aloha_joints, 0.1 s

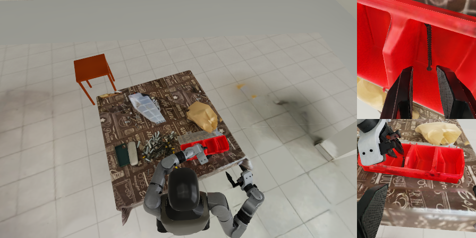R joints 23 -20 -68 -36 30 42 73, 166 -281 156, 89 37 -28, 37 -93 -4, 82. L joints -92 -2 -83 47 22 -1 -54, 337 -131 50, 38 -26 -89, -26 89 -38, 21. Camera -95 29 1126, 53 -3 -85, -6 -100 0
[-1.612, -0.031, -1.446, 0.812, 0.389, -0.011, -0.951, 0.26, 0.397, -0.347, -1.180, -0.626, 0.525, 0.742, 1.269, 1.00]

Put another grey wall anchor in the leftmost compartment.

[-1.677, 0.239, -1.363, 0.383, 0.314, 0.053, -1.148, 0.29, 0.397, -0.347, -1.180, -0.626, 0.525, 0.742, 1.269, 1.00]
